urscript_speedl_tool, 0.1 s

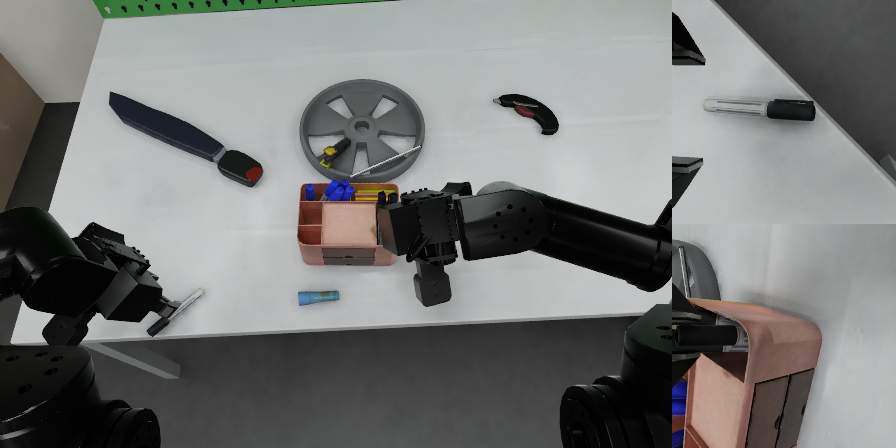R 75 725 381, -20 81 54, -96 -6 -27, 21. L -345 769 259, 18 96 19, -72 -1 70, 65. Camera 857, -4 89 46, 100 4 0

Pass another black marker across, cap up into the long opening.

speedl(in_tool([0.000, 0.000, 0.000, 0.00, 0.00, 0.00]), a=5) # right
rq_move(147) # right
speedl(in_tool([0.014, -0.007, 0.133, 0.02, 0.03, 0.07]), a=5) # left
rq_move(160) # left
